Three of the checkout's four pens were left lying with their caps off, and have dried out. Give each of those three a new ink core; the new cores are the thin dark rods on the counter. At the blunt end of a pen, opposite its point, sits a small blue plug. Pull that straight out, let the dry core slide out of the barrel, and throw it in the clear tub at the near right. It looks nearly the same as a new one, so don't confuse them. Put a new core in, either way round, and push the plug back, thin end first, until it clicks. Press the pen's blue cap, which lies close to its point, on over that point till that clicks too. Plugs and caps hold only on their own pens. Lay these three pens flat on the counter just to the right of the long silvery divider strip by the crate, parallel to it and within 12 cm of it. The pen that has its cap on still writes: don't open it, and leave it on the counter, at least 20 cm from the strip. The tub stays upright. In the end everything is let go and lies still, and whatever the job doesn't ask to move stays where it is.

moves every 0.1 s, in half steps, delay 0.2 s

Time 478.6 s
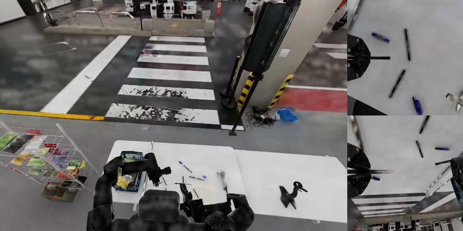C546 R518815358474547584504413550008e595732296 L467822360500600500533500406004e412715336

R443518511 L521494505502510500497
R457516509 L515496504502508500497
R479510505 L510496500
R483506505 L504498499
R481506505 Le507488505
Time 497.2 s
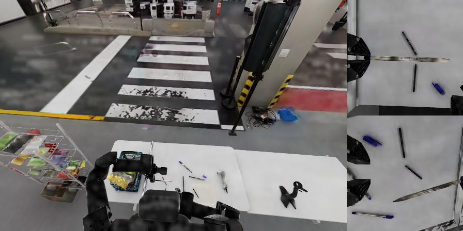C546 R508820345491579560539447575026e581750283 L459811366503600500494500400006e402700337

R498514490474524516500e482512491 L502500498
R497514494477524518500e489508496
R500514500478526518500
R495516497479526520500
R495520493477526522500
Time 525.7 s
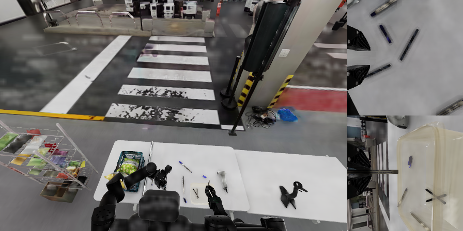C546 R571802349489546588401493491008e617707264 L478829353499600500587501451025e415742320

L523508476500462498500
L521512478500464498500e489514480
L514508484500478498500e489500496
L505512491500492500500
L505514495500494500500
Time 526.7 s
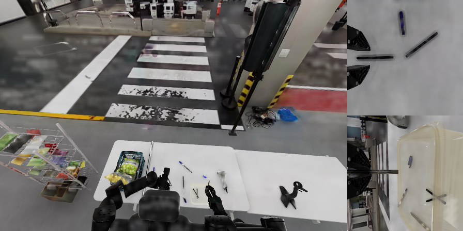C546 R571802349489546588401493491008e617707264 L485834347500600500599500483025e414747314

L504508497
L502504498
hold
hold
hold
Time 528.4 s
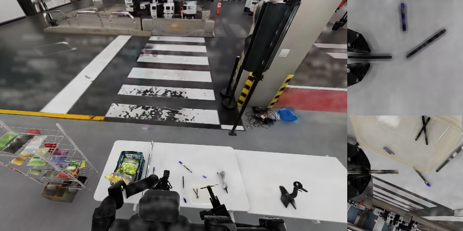C546 R571804348490547588476413544008e617707264 L485843346500600500599500486018e416747315

R465498508495522543494 L500502500500500500483
R440492520502504514494 L500502500500500500483
R445498511 L502502500500500498489
R449504510
R437512514 L498500498
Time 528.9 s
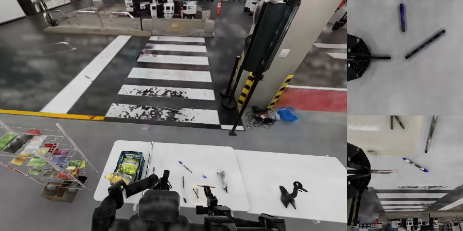C546 R563803350489547588504412547008e616710266 L485843346500600500599500486004e415747315

R417512515e472572517 Le497492509
R421514514498500502494e468572513 L492482503500502502497e488486512
R427520510 L487462508500506502497
R421518513 L492450511500506498497
R425518514 L490456516502514498497
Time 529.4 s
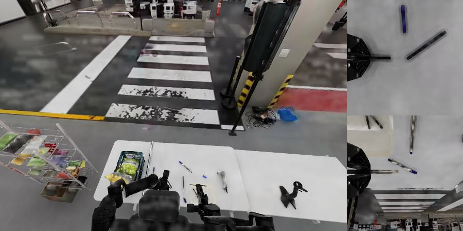C546 R547807353490547588504412548008e609724270 L483840346499600499599501485004e414745316

R425520514 L486464516502522500497
R425520514498500500494 L484468517502524500497
R427520514 L486474514500524500497
R426518516 L486478512500524500497
R428520516 L486480514500524500497
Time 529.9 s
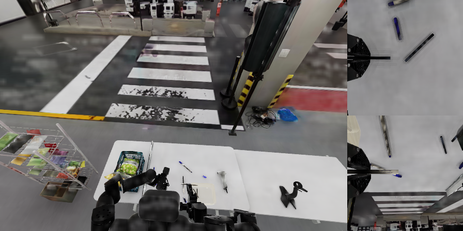C546 R531811356490548587504413549008e599738276 L480833348500600500595500469004e411740320

R425520514498498500494 L486482514500524500497
R427520514 L484484517502522500497
R428518516 L486484514502522500497
R427518514 L484482515500528500497
R429514511 L484480517500532500497
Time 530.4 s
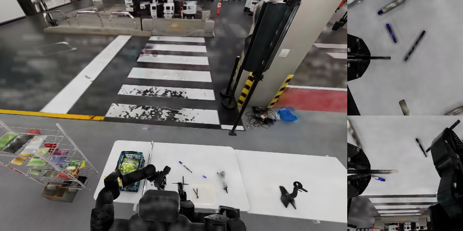C546 R513816360490549587504413550008e585748283 L476829351500600500586500449004e411735325

R450508506e458522501 L490484514502520500497
R480504503e483512493 L492486511500522500497
R498504498 L489486510500532498497
L487480518502536500497
L488480516500536500497e502456526
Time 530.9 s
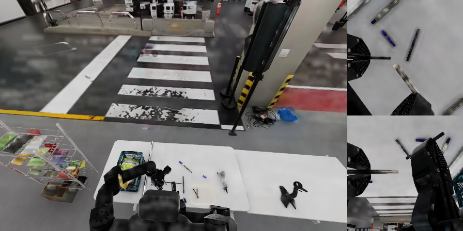C546 R502819362490549586504413550008e574754285 L472826354500600500569500427004e411729329

L490480516500536500497e502450528
L489480518502538500497
L490482514500538500497
L492484511500534500497
L497486509500522500497e501454518
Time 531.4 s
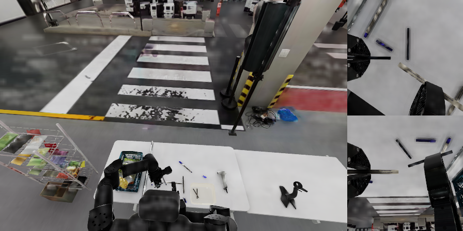C546 R502819362489549587504413550008e574754285 L469822358500600500541500409004e412720334

L505490503500512500497e509460517
L507492507502508502497
L513494504500508500497
L515494504500508498497
Re500504488 L513494504500506500497
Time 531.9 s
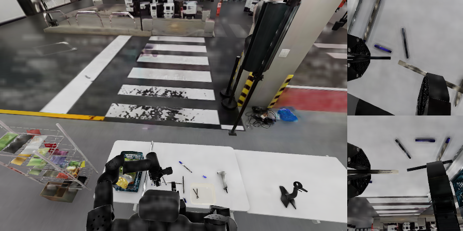C546 R502819362489549587504413550008e574754285 L470820360500600500530500405004e413713337

Re500504488 L508496501e509480509
R501506496 L504498499e505482507
L497498505
hold
hold
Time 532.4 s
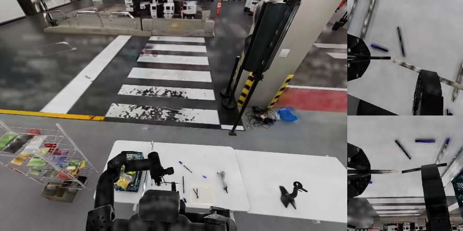C546 R502819362489549586504413550008e574754283 L471819360499600500527500404004e416710339

hold
hold
hold
hold
L502500500500502498497
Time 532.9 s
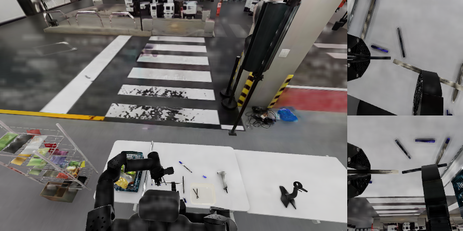C546 R502819362489549587504413550008e574755283 L471819360500600500527500404004e416710339

L504500501
L502500502
L504500501
L508500501
L508500501
L506498499e507488505
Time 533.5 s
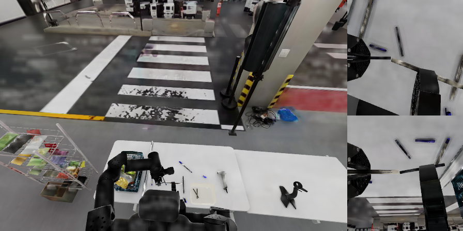C546 R502819362489549587504413550008e574755283 L473819360500600500526500403004e416710339

L506498497e505486505
L502498500
L504500497
L506500497
L505500495
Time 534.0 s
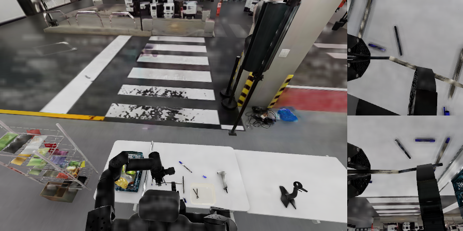C546 R502819362489549587504413549008e574755283 L474819360500600500526500404004e418708340

L504500501500516498497
L505500507500530498497
L504500510500532500497
L504500510500532500497
L503500504500520500497
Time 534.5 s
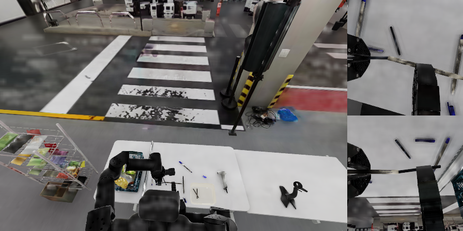C546 R502819362489549587504413550008e574755283 L474819361501600500514500401004e418706340

L501500504500518500497
L504500510498522500497
L501500508498520500497
L501500504500510500497
Le496508499
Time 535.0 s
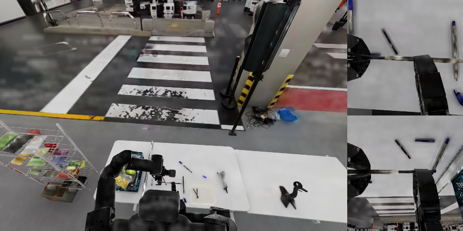C546 R502819362489549587504413550008e574755283 L475819364501600500493500400004e420701341

Le496510499
hold
hold
hold
hold
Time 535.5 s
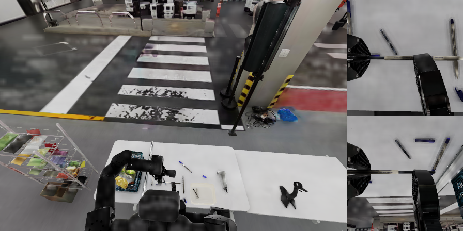C546 R502819362489549587504413550008e574755283 L475819364501600500490500400004e421702342

L510500498
L522500497
L530500497
L532500497
L520500499500500500515
L508500499500498500515e502516498
L502500500500498500512e495516497
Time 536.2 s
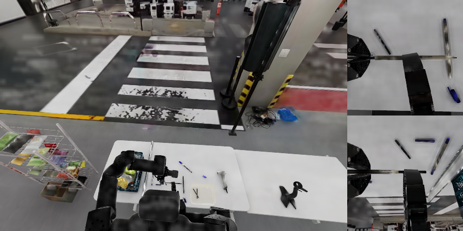C546 R502819362489549587504413550008e574755283 L480819364501600500490500400005e424703342

L504502497500500500506
R526500498 L492496499
R550500496 L478492501
R564500496e552480470 L451488508500500500509
R560498495e550480468 L433486509500500500508
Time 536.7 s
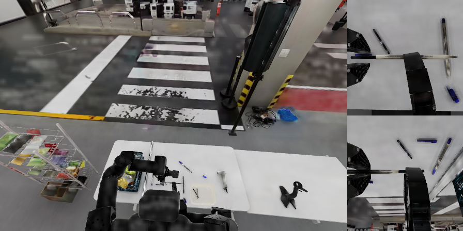C546 R507819361489549587504413550008e577753281 L479819363501600500491500400018e421704341

R538500494 L451490508500498502506
R512498498497512521494 L454498505e460500490
R496496499495522543494 L442504507e447502486
R504498499493528548494 L428508507
R508498501495528545494 L464534504500496500500
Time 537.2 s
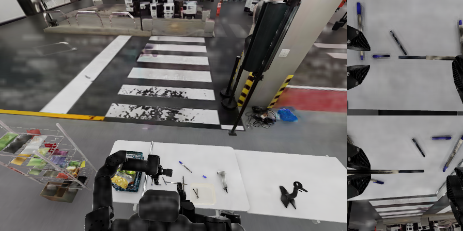C546 R514819360488549586520416551008e584751274 L465817366501600500491500400025e412702340

R504498501495526543494 L495554505
R504500501496524537494 L508560499
R507500503496518529494 L504546501500496502500
R504502499496516527494 L502536502
R504500501498516525494 L504530501
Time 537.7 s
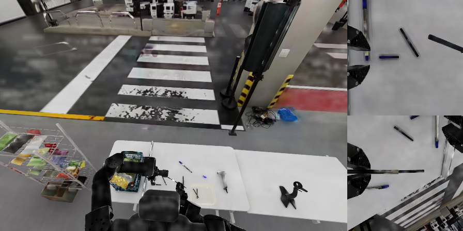C546 R514819361489549586555431547008e584753263 L461826366501600500493500400025e409706338

R504500499497514521494 L504524501
R504500499499510516494 L502520502
R502500502498508514494 L502518500
R502502500498508514494 L502518500
R502500502498510514494 L502518500
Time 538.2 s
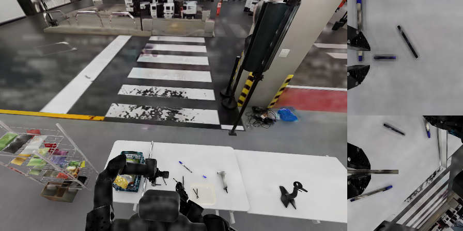C546 R514819361489549586572444541008e582754257 L462832367500600500495500400025e412711338

R502502500498510512494 L500516502
R500500500499506508494 L500512502
R502500500 L500506500
hold
hold
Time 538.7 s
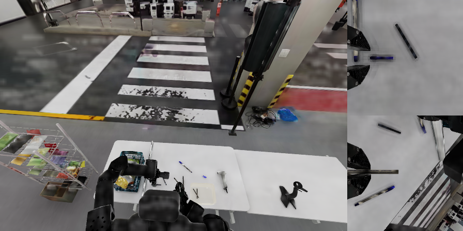C546 R515819361489549586580452537008e582754256 L463836367500600500495500400025e414713338

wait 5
R500500500504484471494 L498508502500500500494
R500500500507466442494 L498516502500500500494
R492494503509458432494 L498524498498500500495
R490494502509458432494 L495528497
R490496500509458432494 L496526499
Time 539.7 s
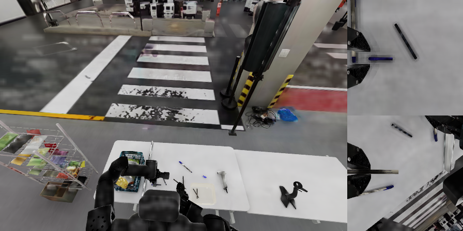C546 R516820361490550586558432546008e583753261 L463838367500600501494501400021e415714337

R490496500509458432494 L496522499
R468492503506474461494 L498516498
R444490507502490489494 L498510498
R432494507 L498506498500500500480
R436504508 L500504498500500500480
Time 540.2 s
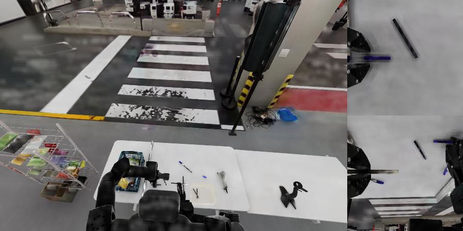C546 R512819361489550586505414550008e583751278 L462843367500600500494500400020e417717336

R460504504 L498502500500500500488
R486500502e489508492 L498500500500500500495
Re500504488 L498470498500498500495
L497440496500496500495
L501450504e474480502
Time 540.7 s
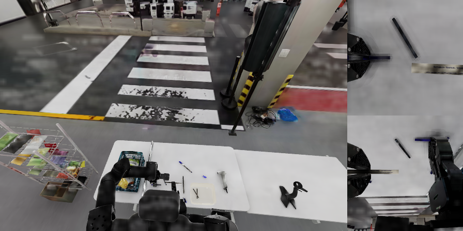C546 R502819362488549586504414550008e574755280 L462842366500600499495499400006e415717336

L506450497502488498495e471490496
L503440481499476496495
L508442489499480496495
L515452494501478496495
L519458489501474496495
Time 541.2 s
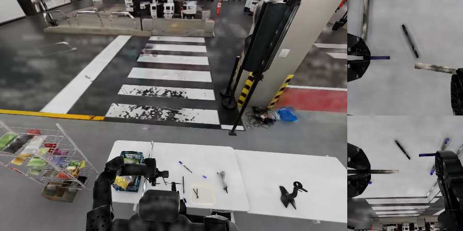C546 R502819361488549586504414550008e574755280 L462828364501600500508500400006e409713336

L518466487499478496495
Re500504488 L521480493500488498495
Re500504486 L523490494500494498495
R502504498 L523494494
L518494497500496500495
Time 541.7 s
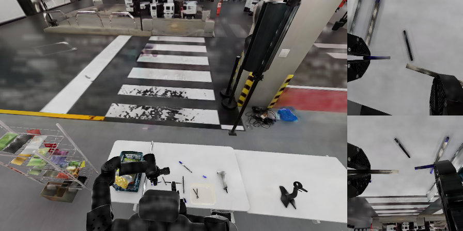C546 R502819362488549586504413550008e574756279 L466821362503600501523500403006e408714335

L516494497e513488508
L515496496500496498495e511484508
L509494503
L508496501
L506496501
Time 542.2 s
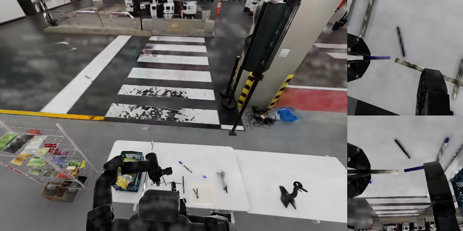C546 R502819362488549586504413550008e574756278 L470820360503600501526500403006e411714336

L504498501
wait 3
L502498502
L505496503
L506496501
L508498501
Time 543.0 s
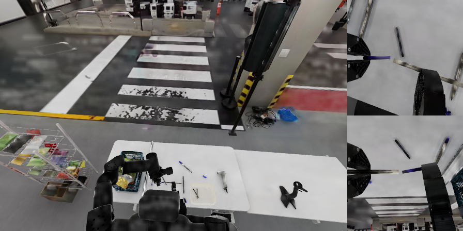C546 R502819362488549586504413550008e574756278 L472819361503600501525500403006e412713337

L508500501e514482510
L508500501e516480510
L501498504
L502498502
L504498499
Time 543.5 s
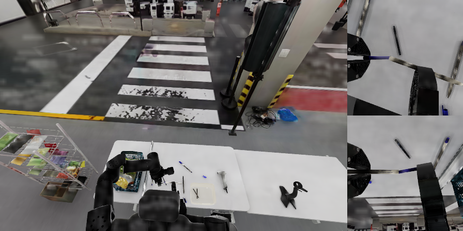C546 R502819362488549586504413550008e574756278 L474819360503600500526499403006e414712338

L504498497
L504498497
L505500495e507488505
L504500501500516500495e511476508
L504500510500530500495
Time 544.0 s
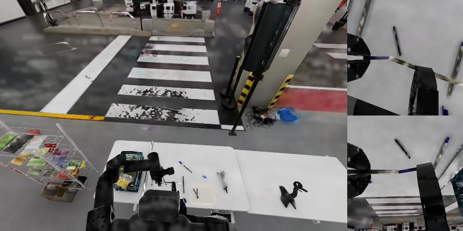C546 R502819362488549586504413550008e574756278 L474819360503600501526500403006e415710339

L504498512500534500495
L504500512500532500495
L503498506500518500495
L501500506500516500495
L504500510500524500495
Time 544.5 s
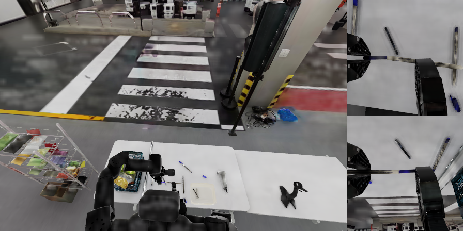C546 R502819362489549586504413550008e574756278 L474819363503600500503500400006e417705340

L502500510500520502495
L499500504500508502495
hold
hold
hold
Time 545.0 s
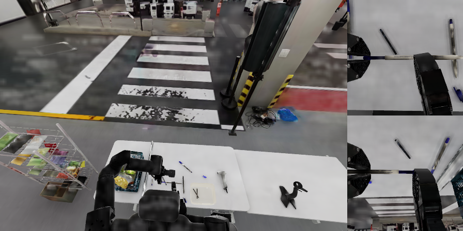C546 R502819362488549586504413550008e574756278 L475819364503600500491500400006e419702341

L508500501
L518500499
L526500498
L526500498
R491498497500498502494 L532498497500502498495
R481494497501498504494 L536496494
